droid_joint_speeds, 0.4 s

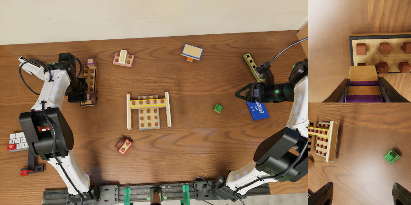R joints -33 106 97 -87 -40 -41, 328 -338 213, 27 58 -77, 17 -81 -56, 60. L joints 6 121 97 -64 0 -83, 406 301 72, 1 1 -100, 100 1 1, 31. Camera 48 -5 911, 35 0 -94, -4 -100 -1

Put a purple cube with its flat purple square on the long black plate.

[0.00, 0.00, 0.00, 0.00, 0.00, 0.00, 0.34, 0.01, 0.02, -0.02, 0.02, 0.02, 0.01, 1.00]
